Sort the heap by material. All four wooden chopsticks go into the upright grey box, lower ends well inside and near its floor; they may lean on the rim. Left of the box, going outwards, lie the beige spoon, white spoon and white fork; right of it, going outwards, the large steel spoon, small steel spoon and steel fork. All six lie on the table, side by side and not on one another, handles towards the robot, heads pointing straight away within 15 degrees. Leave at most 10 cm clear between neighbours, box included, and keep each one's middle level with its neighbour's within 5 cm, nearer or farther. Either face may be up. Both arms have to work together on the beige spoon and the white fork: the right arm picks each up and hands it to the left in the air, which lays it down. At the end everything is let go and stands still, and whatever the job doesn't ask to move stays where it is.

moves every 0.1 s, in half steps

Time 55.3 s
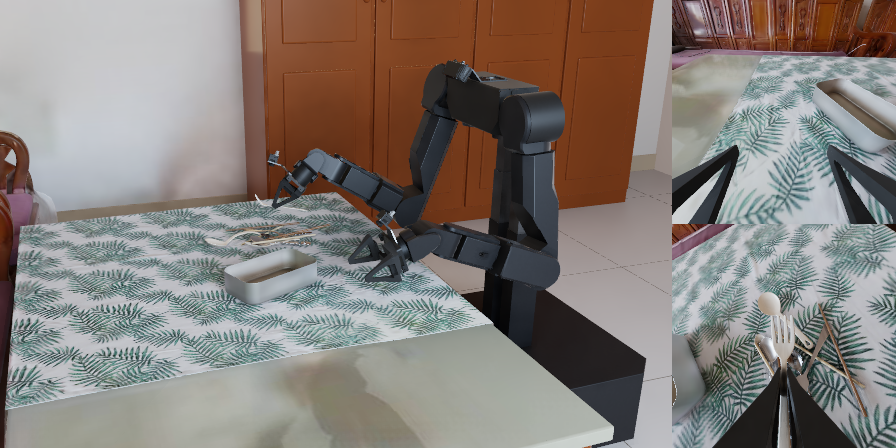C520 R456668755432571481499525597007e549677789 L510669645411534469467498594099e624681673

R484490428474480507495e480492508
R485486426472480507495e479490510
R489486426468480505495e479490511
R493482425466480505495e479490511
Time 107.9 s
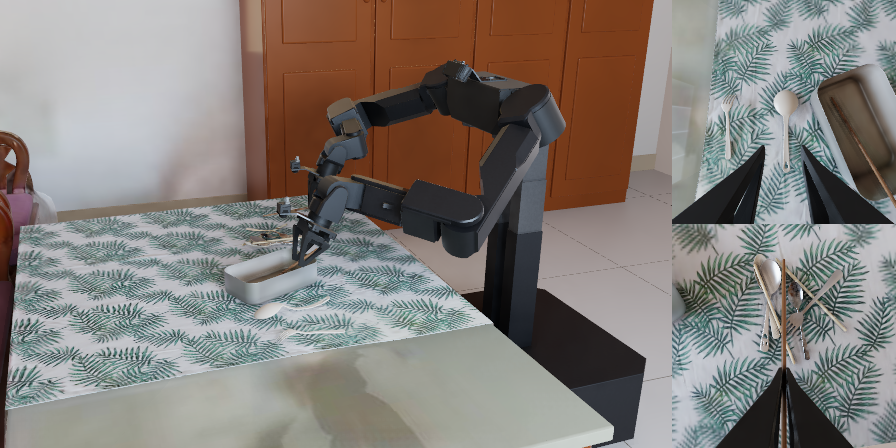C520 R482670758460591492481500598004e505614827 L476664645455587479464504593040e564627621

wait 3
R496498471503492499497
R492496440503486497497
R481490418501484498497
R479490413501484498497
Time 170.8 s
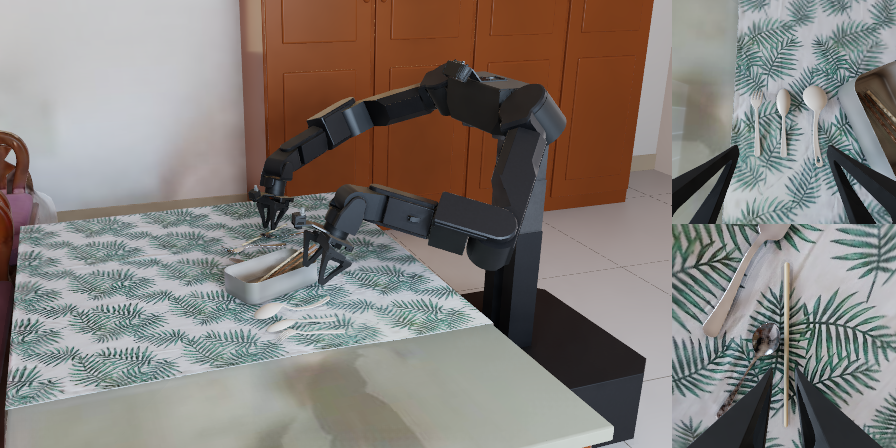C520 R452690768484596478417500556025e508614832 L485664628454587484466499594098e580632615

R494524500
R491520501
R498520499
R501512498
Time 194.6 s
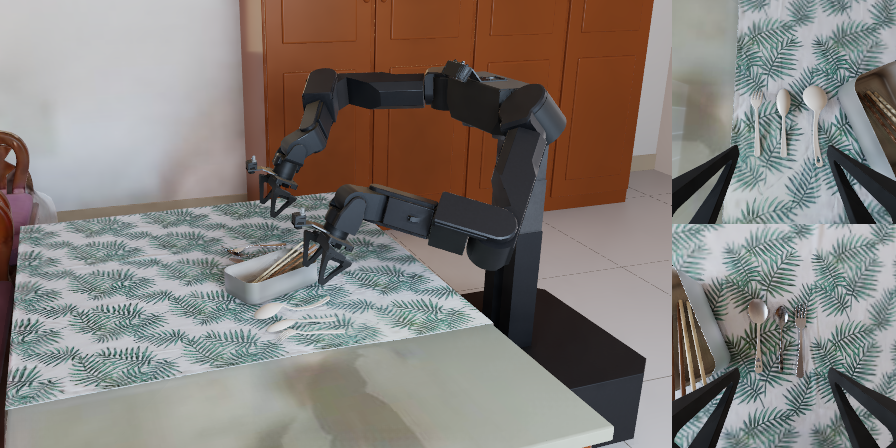C520 R454662730459591490466495594100e492587798 L485664628454587484466499594099e580632615

done
